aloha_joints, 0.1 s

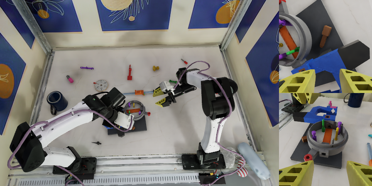R joints 10 113 71 -59 -71 -103, 289 -93 121, -23 92 -32, 97 25 3, 39. L joints -48 76 57 -53 6 65, 177 86 126, 12 -29 -95, -90 36 -23, 29. Camera -175 -7 977, 51 0 -86, -3 -100 -1
[-0.834, 1.327, 0.988, -0.917, 0.103, 1.135, 0.31, 0.175, 1.975, 1.239, -1.024, -1.234, -1.805, 0.42]

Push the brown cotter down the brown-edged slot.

[-0.997, 1.483, 1.117, -1.005, -0.145, 1.057, 0.30, 0.171, 1.988, 1.251, -1.086, -1.233, -1.815, 0.43]
